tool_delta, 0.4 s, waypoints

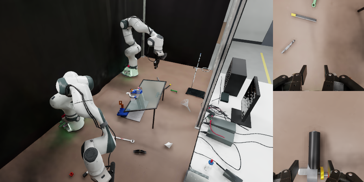R -207 1042 422, 3 100 0, 1 0 -100, 62. L 226 839 1594, -3 100 3, -45 1 -89, 39. Camera 1122, 0 60 80, 100 0 0

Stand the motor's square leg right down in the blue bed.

R499500503501500500500 L500500500500500500499
